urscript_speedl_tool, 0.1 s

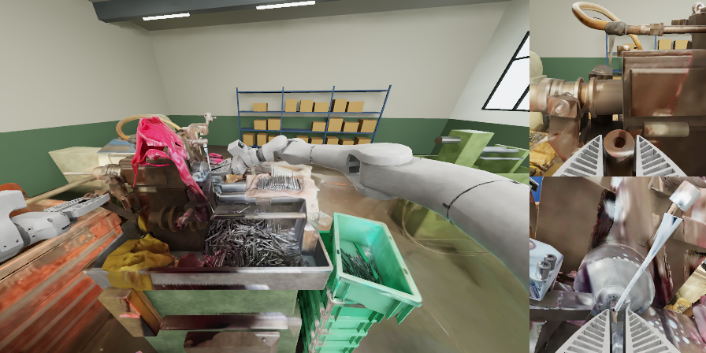R -239 287 630, -90 38 19, 1 -41 91, 12. L -550 283 407, 0 15 99, 100 1 0, 29. Base. Camera 359, 0 45 89, 100 0 0

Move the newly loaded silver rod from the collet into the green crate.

speedl(in_tool([-0.002, -0.005, 0.005, 0.00, 0.00, 0.00]), a=5) # right
rq_move(228) # right
speedl(in_tool([0.000, 0.000, 0.000, 0.00, 0.00, 0.00]), a=5) # left
rq_move(255) # left
set_base([0.000, 0.000, 0.00])
